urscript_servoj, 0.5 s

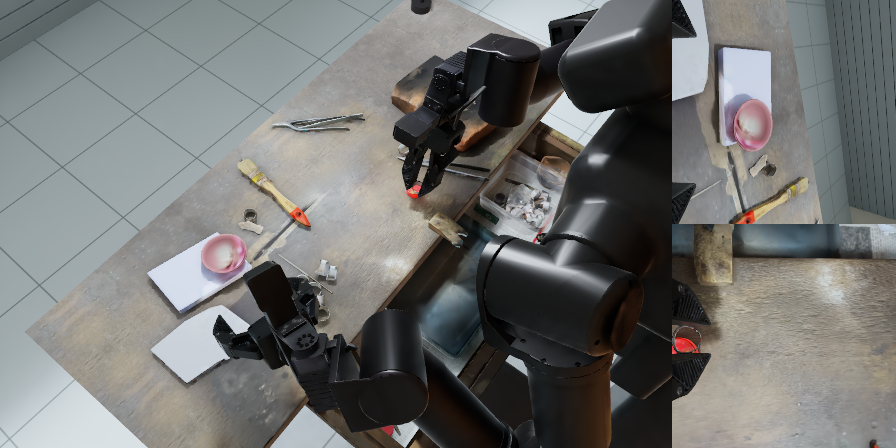R joints -44 -39 67 -130 27 79 81, 339 -70 52, 0 25 -97, 100 -1 0, 22. L joints 19 7 30 -152 -15 69 -57, 373 337 145, 78 -22 -58, -26 -96 1, 103. Camera -15 588 1026, 36 -42 -83, -76 -65 0
servoj([-0.7651, -0.6748, 1.1740, -2.2712, 0.4635, 1.3746, 1.4175]) # right
rq_move(200) # right
servoj([0.3391, 0.1226, 0.5176, -2.6568, -0.2607, 1.1967, -0.9972]) # left
rq_move(0) # left

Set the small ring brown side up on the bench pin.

servoj([-0.7495, -0.7030, 1.2618, -2.3719, 0.5254, 1.3136, 1.4479]) # right
rq_move(226) # right
